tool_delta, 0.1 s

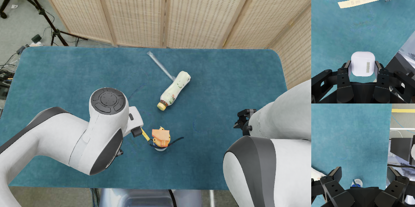R 239 538 95, 2 100 1, -1 1 -100, 85. L -153 671 119, -18 98 -9, 43 0 -90, 42. Camera 855, 0 93 37, 100 0 0

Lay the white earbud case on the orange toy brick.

L550519458499500500460
